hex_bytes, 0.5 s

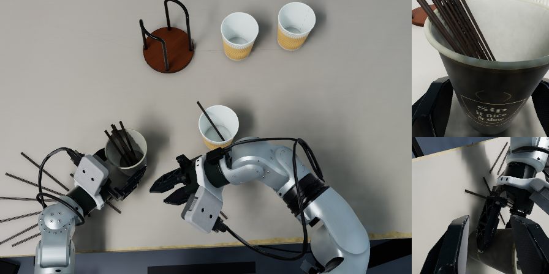R -71 830 184, -80 57 -20, -60 -73 32, 32. L -139 898 265, 63 26 73, 76 -1 -65, 61. Camera 939, 0 95 32, 100 0 0

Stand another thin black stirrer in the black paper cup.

82A6457CFB4F7C44DE9C88008008008008008004A2
